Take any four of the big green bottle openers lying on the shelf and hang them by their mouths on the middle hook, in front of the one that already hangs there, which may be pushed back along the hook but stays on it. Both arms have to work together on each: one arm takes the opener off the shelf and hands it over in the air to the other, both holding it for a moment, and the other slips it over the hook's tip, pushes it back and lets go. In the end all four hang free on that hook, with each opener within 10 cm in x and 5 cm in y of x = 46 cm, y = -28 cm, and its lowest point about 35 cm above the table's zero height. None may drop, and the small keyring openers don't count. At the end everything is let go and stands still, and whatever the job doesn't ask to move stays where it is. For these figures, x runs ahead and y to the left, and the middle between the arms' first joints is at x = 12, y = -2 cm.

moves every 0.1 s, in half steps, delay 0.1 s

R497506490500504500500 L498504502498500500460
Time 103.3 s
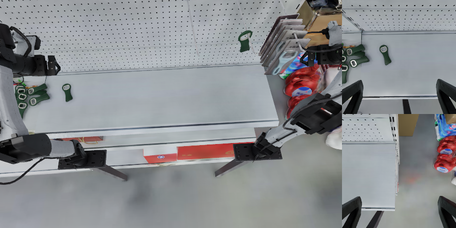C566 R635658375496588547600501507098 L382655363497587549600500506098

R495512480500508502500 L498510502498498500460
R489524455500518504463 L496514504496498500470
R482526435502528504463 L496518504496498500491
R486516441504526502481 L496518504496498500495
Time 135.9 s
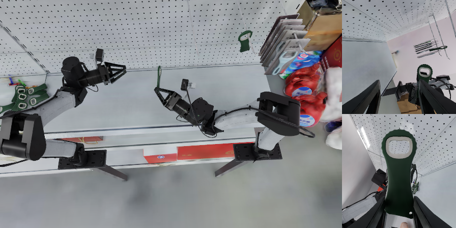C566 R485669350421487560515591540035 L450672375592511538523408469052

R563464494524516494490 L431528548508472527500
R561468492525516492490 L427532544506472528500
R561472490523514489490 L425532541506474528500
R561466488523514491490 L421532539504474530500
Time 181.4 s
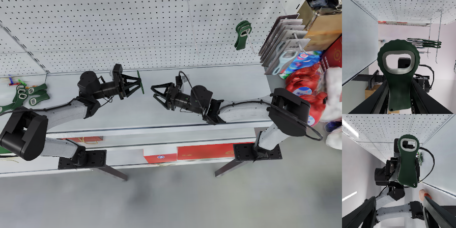C566 R480672349407504536504600500061 L468677361596504527503400507030

R487500485498494504500 L517452477513510489490
R489500485 L513454481513508491490
R491498485 L511456483511508491490
R491498487 L509458485511508491490
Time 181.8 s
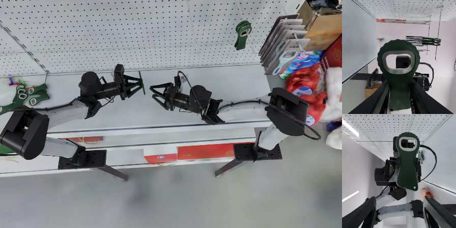C566 R479672348406503535503600499061 L469676360597503526502400506030

R493500488 L509456485511508491490
R495500490 L509458485511508491490
R496500494 L509460487510506493490
L505464488510506493490
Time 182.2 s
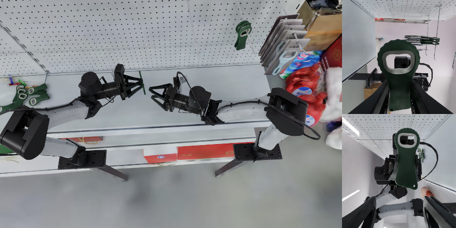C566 R478672347406502533502600499061 L470675360597502525500400505030

L502470492508504495490
L502476496506502496490
L502484498
L502494498
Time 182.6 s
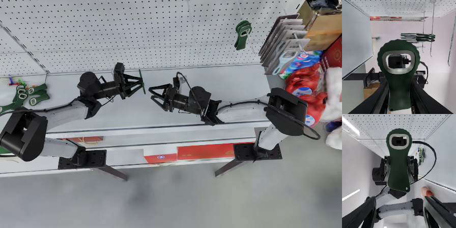C566 R478672347406502533502600499061 L470671359597498524498400501030

hold
L500506500
L500506500
L500506500
L500506500
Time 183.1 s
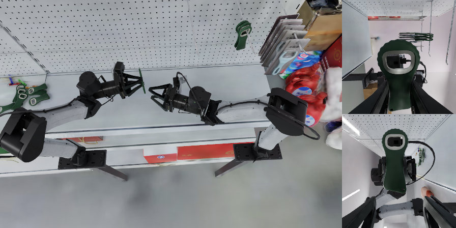C566 R478672347406502533502600499061 L470670359597497523497400500030

L500506500
L500504500
hold
hold
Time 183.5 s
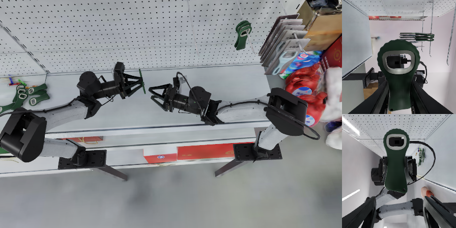C566 R478672347406502533502600499061 L470671359597498523498400501030

hold
hold
R489498509498498500500
R479494517
R477496519496496500500
